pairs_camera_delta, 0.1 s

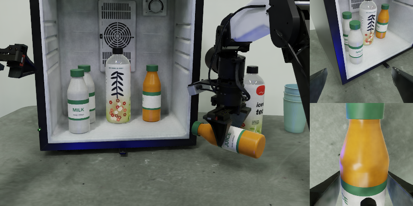R 170 82 776, 0 95 30, 64 -23 73, 56. L -278 -69 658, 37 16 92, 92 9 -38, 87. Camera 346, 0 -97 -25

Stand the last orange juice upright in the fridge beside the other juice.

R: position x=+0 y=-3 z=+1 rotation rx=+0.6 ry=+0.3 rz=+0.1 grip=-14 | L: position x=+0 y=+0 z=+0 rotation rx=+0.1 ry=+0.0 rz=-0.1 grip=+1
